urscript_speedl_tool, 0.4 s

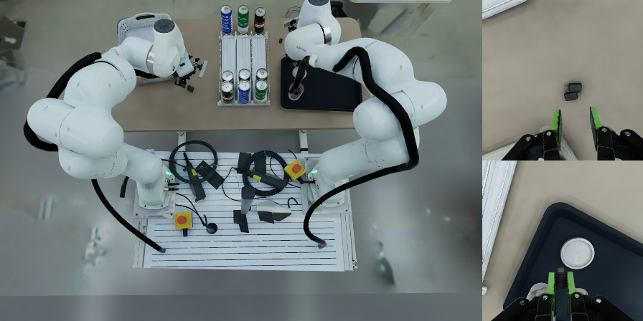R 249 1042 712, 0 100 0, 91 0 41, 14. L -249 1082 642, 0 100 0, -25 0 -97, 40. Camera 1151, 0 97 24, 100 0 0

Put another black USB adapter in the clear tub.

speedl(in_tool([-0.124, -0.054, -0.011, 0.00, 0.00, 0.00]), a=5) # right
rq_move(255) # right
speedl(in_tool([-0.011, 0.001, 0.008, 0.00, 0.01, 0.03]), a=5) # left
rq_move(137) # left
